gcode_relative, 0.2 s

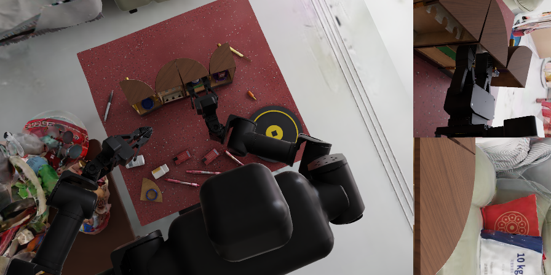R 515 -65 156, 98 -3 -19, -3 -100 0, 33. L 369 160 256, 32 -82 -47, -93 -37 0, 0. Camera 138 42 1349, 12 -5 -99, -38 -92 0

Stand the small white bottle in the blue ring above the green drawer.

T1 G91 G1 X0.1 Y0.2 Z0.4 A0.0 B0.0 C0.0 S18.8
T2 G91 G1 X-1.7 Y0.3 Z-1.2 A0.1 B0.2 C0.0 S0.0
